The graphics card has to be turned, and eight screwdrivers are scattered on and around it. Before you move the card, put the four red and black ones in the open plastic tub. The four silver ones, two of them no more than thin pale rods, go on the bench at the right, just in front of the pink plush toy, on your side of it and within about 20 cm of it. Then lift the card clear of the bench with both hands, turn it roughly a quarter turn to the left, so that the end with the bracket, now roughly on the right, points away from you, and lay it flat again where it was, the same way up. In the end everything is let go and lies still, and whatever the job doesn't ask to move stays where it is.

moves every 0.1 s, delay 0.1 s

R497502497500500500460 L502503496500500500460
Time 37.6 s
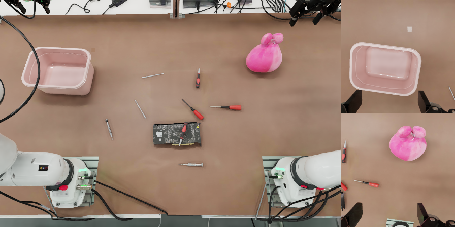C571 R621654387498599487599503513084e638588278 L366657406495599491600505504084e377596294

R495505493500499500460 L504506493500500500460
R487511484500497500460 L509515482500500500460
R480516475501496500471 L515521473501500500471
R469524461502493500485 L523531457501500500487
R462528448503490500495 L529538443501499500495
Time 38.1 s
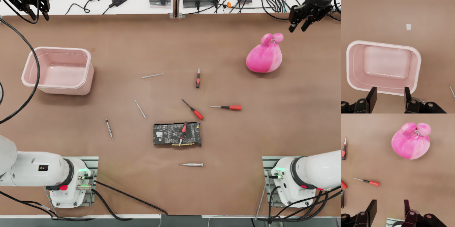C571 R617658384499599486599503516042e638588276 L368662404495599490600505503041e377595291

R455534434504486500500 L535546429
R452538426504483501500 L537552420501498501500
R451542421505480501500 L538555415500495500500
R451543421505478502500 L538557413499493500500
R452544422504475502500 L538557414497491499500
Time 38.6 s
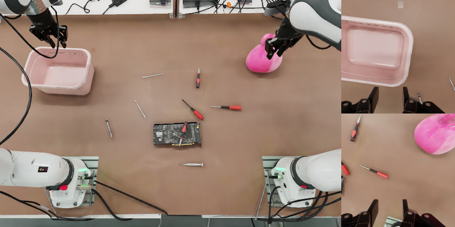C571 R598673363503599487593502536039e639587262 L381681382495599487600506504038e379590274

R452544424504473503500 L539557417496489497500
R453543426504472503500 L539556419495487496500
R453543428504471504500 L539555421495486496500
R453542429504471504500 L539555423494485496500
R453542430504470504500 L539555424494485496500
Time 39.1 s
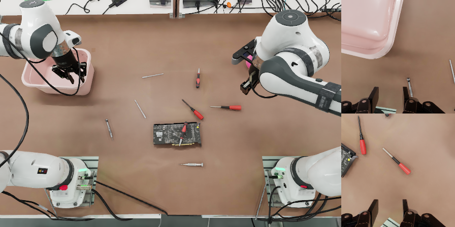C571 R577691336506600492575501566039e642587249 L396704352500597477599504516038e379588260

R453542430504470504500 L538557426495485496500
R452541431503470504500 L536558428496486496500
R452541432502471504500 L531558437497487496500
R450543434502472504500 L526557446497489497500
R448546435500473504500 L519552461498491498500
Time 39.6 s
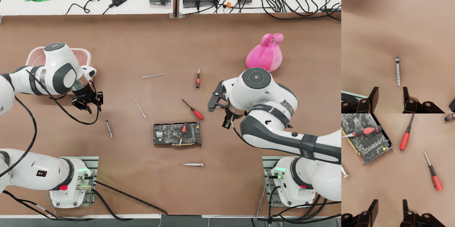C571 R558708309504600499545499590039e642588247 L410728326509595469595501531038e380588258

R446549435499474503500 L514548474499493499500
R445552436498477502500 L510538486499495500500
R445554437498478502500 L507530493
R449554446498482501500 L506518498
R451553451498486501500 L505509500
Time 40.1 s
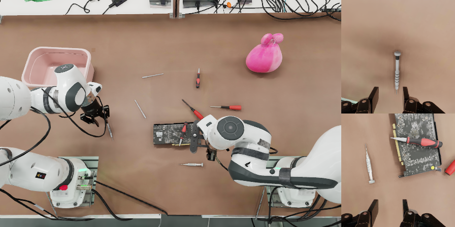C571 R540726284501600502513498599039e631588256 L413743317512594468593501537038e383589266

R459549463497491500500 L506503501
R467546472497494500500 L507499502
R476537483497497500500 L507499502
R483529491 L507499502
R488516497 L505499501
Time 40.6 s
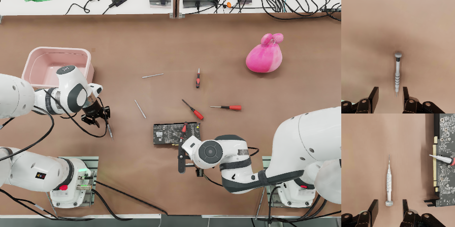C571 R530743271501600500501500600039e612593271 L414745317512594468592501538038e384589269

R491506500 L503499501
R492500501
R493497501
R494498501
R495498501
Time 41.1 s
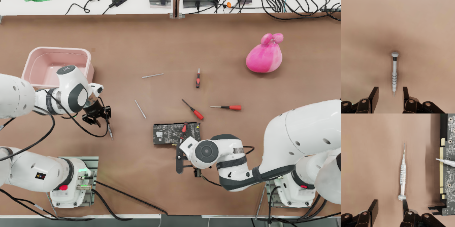C571 R528746270501600499501501600039e608595275 L415745317513594468592500538038e384589269

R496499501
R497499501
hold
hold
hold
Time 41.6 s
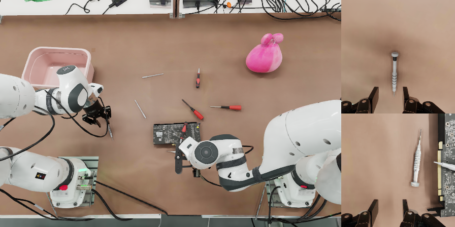C571 R527745271500600500502500600039e608595275 L415745317513594468592500538038e384589269

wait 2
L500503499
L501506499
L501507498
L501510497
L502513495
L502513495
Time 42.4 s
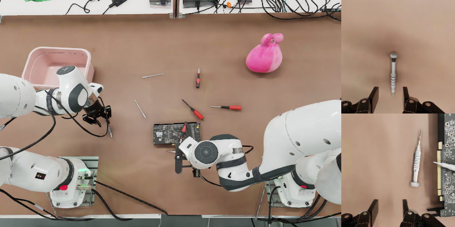C571 R527745271500600500502500600039e608595275 L415745318514594469592499539038e384589270

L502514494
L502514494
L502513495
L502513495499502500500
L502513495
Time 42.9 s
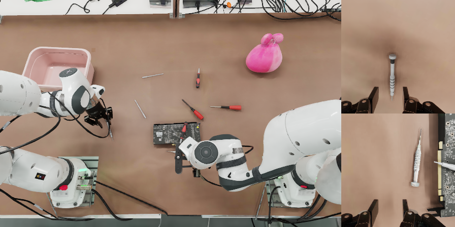C571 R527746271500600500502500600039e608595275 L416749317514594469592500539038e385590273

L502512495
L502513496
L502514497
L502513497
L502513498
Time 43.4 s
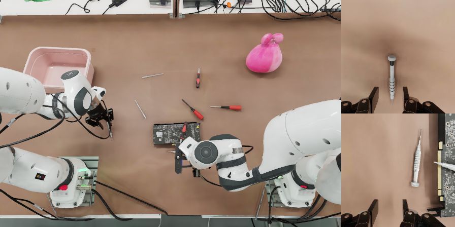C571 R527746271500600500502500600039e608595275 L416752316514594469593499538038e387591277

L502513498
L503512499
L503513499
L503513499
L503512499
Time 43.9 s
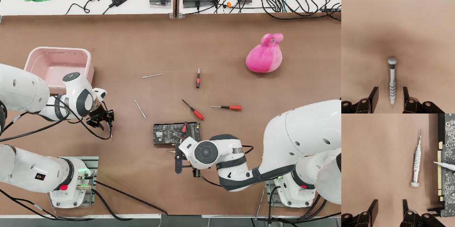C571 R527746271500600500502500600039e608595275 L416755316513594469593499538038e388592280

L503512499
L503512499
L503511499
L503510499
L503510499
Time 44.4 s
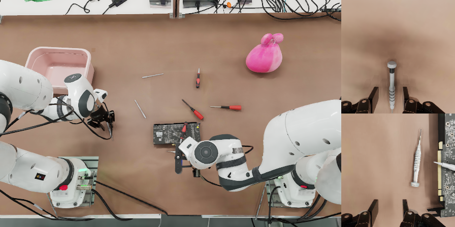C571 R527746271500600500502500600039e608595275 L416757316513594469593499538038e389593284

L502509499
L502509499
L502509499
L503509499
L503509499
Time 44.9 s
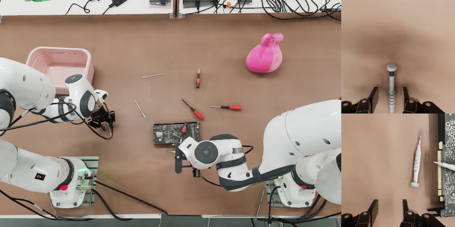C571 R527746271500600500502500600039e608595275 L416759316513594469593499538038e390594286

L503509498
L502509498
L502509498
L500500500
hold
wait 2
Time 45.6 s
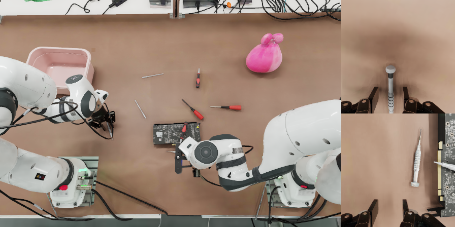C571 R527746271500600500502500600039e608595275 L416760317514594469593499537038e390594287

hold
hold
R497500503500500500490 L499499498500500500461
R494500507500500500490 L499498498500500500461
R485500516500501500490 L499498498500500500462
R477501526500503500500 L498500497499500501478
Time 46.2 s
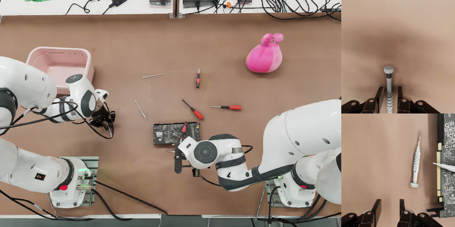C571 R526745271500600500502500600029e607596275 L417759317514594469593499537016e390594287

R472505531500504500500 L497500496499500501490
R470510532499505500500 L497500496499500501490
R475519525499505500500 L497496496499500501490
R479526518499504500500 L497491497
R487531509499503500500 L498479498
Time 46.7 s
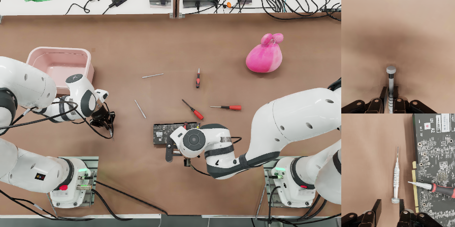C571 R518746281500600501506499600029e603599281 L417759317514594468593499537010e390594287

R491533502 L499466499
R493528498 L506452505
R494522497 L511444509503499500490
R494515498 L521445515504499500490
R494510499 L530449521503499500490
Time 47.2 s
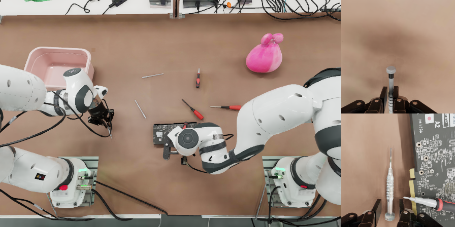C571 R516758284502600500508500600029e595606286 L418749317514593466593500537010e387591277

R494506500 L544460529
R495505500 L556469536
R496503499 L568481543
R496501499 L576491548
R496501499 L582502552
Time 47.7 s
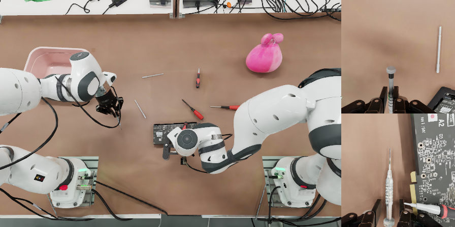C571 R515760284502600500508499600029e593608287 L435733328514594470593498538010e386590271

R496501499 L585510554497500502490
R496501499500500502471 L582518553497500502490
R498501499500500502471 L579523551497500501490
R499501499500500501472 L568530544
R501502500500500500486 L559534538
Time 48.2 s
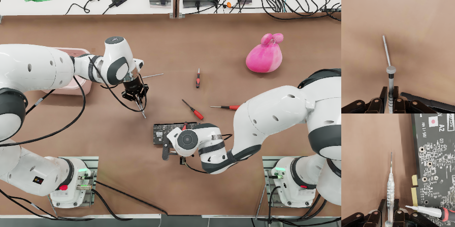C571 R514760284500600500508500600012e593608287 L462735345513594470593499537010e397597290

R503502501500500500489 L544540529
R503502500500500500489 L534543523
R503497500499500500489 L522540516
R503493500 L515536513
R504479500 L511528510
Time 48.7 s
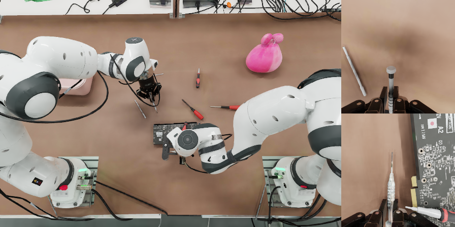C571 R514760284500600501508499600011e593608287 L474749352512593467593501536010e406609305

R504465500 L509521509
R511447506499502499490 L508515509
R520432513500504499490 L508512509
R538431528501507498490 L508508508
R556436539501510498490 L508506508
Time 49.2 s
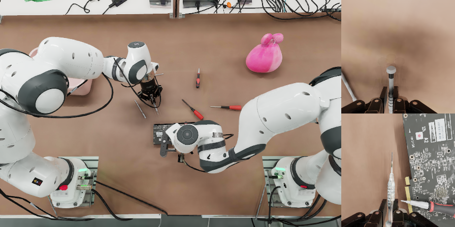C571 R512750286498600499513502599011e599603285 L475756352512593466593501537010e408613309

R574451550501514498490 L508505508
R585465557501517498490 L508504508
R589478560501520498490 L507504508
R589486560501522498490 L507504507
R586490559501524499490 L506504506
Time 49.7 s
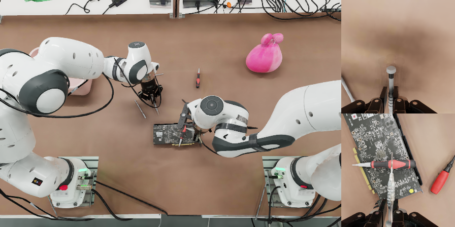C571 R534737308500600499535501594011e616592277 L475756353512594467593501537010e408613309

R582491558501526500490 L505504504
R581491556501527501490 L503502502
R581491554500528501490
R582490551500529501490
R582490548501529501490
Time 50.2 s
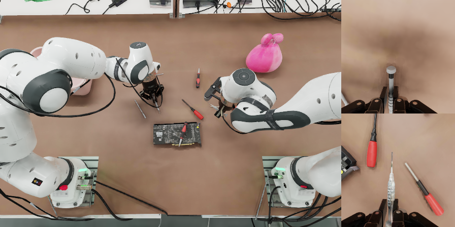C571 R564737333501600500566499575011e626590275 L477758354513594468593500537010e409615310

R583490544501530502490
R584490540501530502490 L499498499
R585491535501530502490 L499498499
R585491532501530502490 L499499499
R586491528501528502490 L499498499
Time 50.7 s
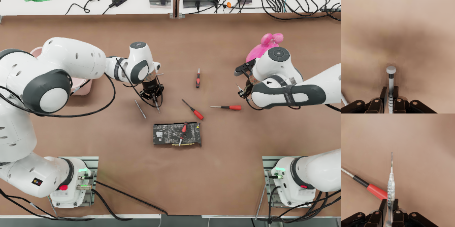C571 R596737354501600500589499545011e632589277 L477757354513594468593500537010e409615310

R587491525501527501490 L499499499
R586495521501524501490 L499499499
R584500520501522501490 L499499499
R572512517501517501490 L499499499
R561525516500512501490 L499499499
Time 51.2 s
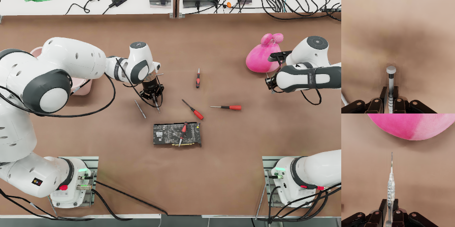C571 R630737364501600500599499512011e638589281 L477757354513594468593500537010e409615310

R541539512499507501490 L499499499
R526549510499505501490 L499499499
R512547508 L499499499
R504541506 L499499499
R500529505 L499499499
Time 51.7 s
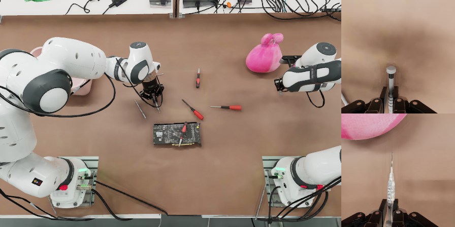C571 R645750367502600501600498501011e641594294 L477757354513594468593500537010e409615310

R499520505
R499511504
R498506503
R498502503 L499499498
R498499502
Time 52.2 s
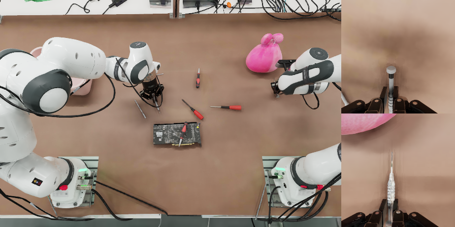C571 R645759368502600500600498501011e640598303 L477757354513594468593500537010e409615310

R498498502
R498497502
R498498502
R498498501
R498498501
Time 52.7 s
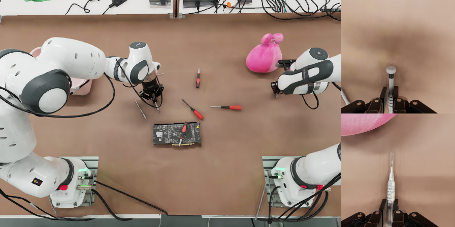C571 R645759368502600500600498501011e640598303 L477757354513594468593500537010e409614310

R498498500
R499498500
hold
hold
hold
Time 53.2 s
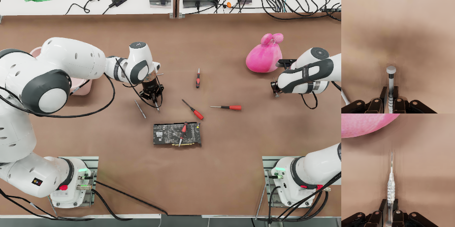C571 R645759369500600500600500501011e641598303 L477757354513594468593500537010e409614310

hold
hold
hold
hold
hold
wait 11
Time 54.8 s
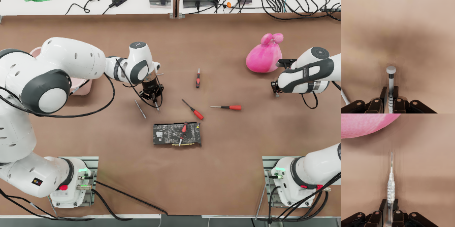C571 R645758369500600500600500501011e641598303 L477757354513594468593500537010e409614310

hold
R500500499500500500515 L500501500500500500515
R500500499500500500515 L500501501500500500515
R500500499500500500515 L500501501500500500515
R500500499500500500507 L500501501500500500506
hold
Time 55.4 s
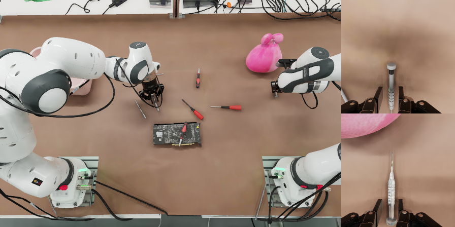C571 R645758369500600500600500501026e641598302 L477757354513594468593500537025e409614310

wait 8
R500496500 L500496500
R500492500 L500491500
R500481500 L500479501500500500514
R500471500 L500466501500500500514
R500462500500500500513 L498458508501507501514
R501456499500500500513 L496454515502514502500
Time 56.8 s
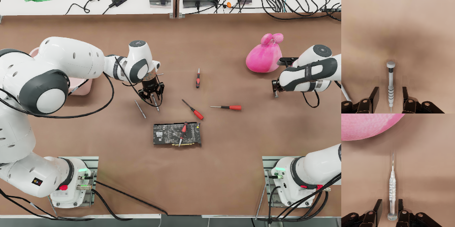C571 R644754369500600500600500501026e641596298 L477754355513594468593500537037e408613309

R502454498500500499513 L494461526505529502500
R502455498 L493470535507541501500
R503456498 L494482539508549500500
R504457499 L495490540508553499500
R505460499 L497498539508554497500
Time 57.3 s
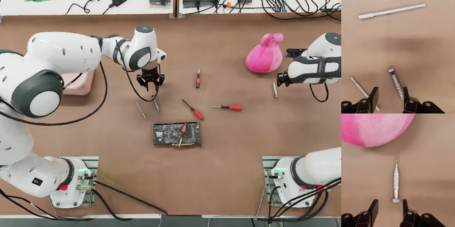C571 R643737368499600499600501501039e641590284 L473741366498597476600501495038e407611307

R506461500 L499502537507555496500
R506469501 L500503536507556495500
R507475502 L501503538507556493500
R507486504 L501504541506556492500
R507494504 L499505543506556491500
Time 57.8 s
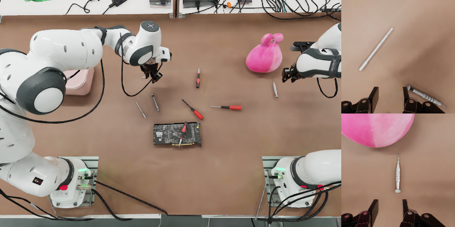C571 R643725367498600499600502501039e641587272 L471741378490599490577501436038e407613309

R507499505 L499509543504550491500
R508501505 L499513543503543491500
R508501505 L502516533501529494500
R508501505 L505519524500517496500
R506501505 L508514513500509498500
